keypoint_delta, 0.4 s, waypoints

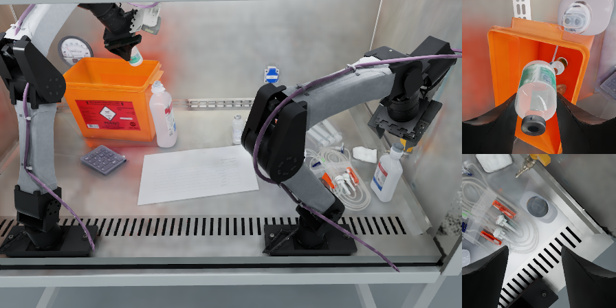R 374 461 601, 46 76 46, 71 0 -70, 58. L -287 371 889, 35 85 40, -3 44 -90, 40. Camera 681, 0 64 76, 100 1 0

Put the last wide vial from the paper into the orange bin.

R500500500497500503503500497 L416588596491492518491530448
